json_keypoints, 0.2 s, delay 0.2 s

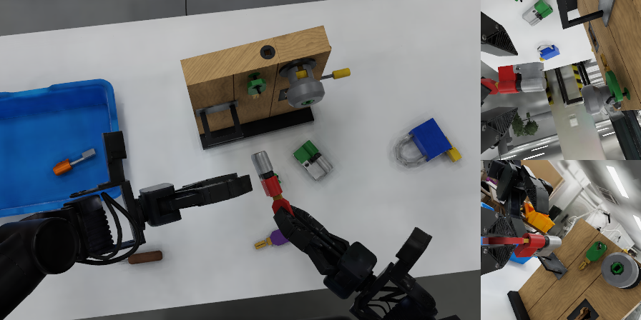R 348 -49 204, 73 67 -8, 40 -53 -74, 8. L 406 17 227, 18 -96 -22, -26 -26 93, 65. Camera 233 38 1178, 22 -2 -98, -11 -99 0
{"right": {"points": [259.6, -129.7, 213.7, 342.0, -41.3, 214.3, 353.4, -56.2, 193.3]}, "left": {"points": [384.2, 131.7, 252.9, 395.3, 5.6, 266.5, 417.3, 27.7, 187.3]}}

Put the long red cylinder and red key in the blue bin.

{"right": {"points": [258.1, -127.5, 214.2, 342.0, -41.2, 212.6, 350.2, -51.7, 197.7]}, "left": {"points": [384.1, 131.4, 252.9, 395.0, 5.1, 267.2, 417.4, 27.6, 186.7]}}
